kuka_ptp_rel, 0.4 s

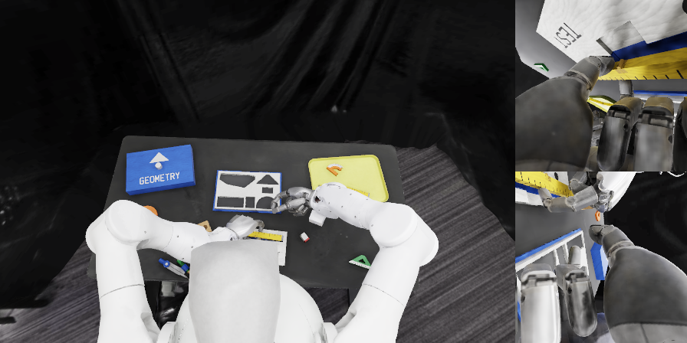R joints 98 -34 -56 76 -5 19 15, 428 -90 100, -44 85 -29, -62 -5 79, 25, tips -44 -80 198, -42 -110 197, -22 -77 99, -3 -78 93, 16 -85 82. L joints 95 -20 -53 105 -69 -41 -30, 352 -38 33, -2 -42 -91, 99 -11 3, 17, tips -45 79 195, -47 105 194, -28 75 100, -8 77 94, 9 86 86. Camera 78 -28 1154, 43 -1 -90, -1 -100 0

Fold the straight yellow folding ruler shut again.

R: PTP_REL {A1 0.89, A2 0.79, A3 -0.82, A4 -1.37, A5 0.01, A6 5.03, A7 -2.20}
R: GRIP(27.4)
L: PTP_REL {A1 5.59, A2 0.33, A3 -1.30, A4 2.81, A5 1.78, A6 1.49, A7 1.94}
L: GRIP(8.9)
